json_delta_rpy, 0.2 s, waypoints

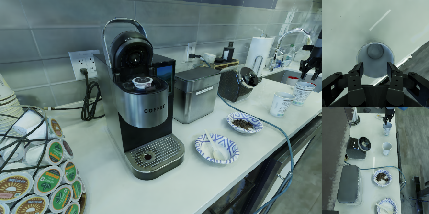R 592 -494 166, 0 0 -100, -67 -74 0, 44. Camera 332 640 435, 73 -47 -49, -54 -84 1

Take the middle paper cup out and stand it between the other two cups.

{"arm": {"position": {"x": 0.0, "y": -0.7, "z": -14.9}, "rotation": {"roll": -0.4, "pitch": -0.2, "yaw": -0.1}}}
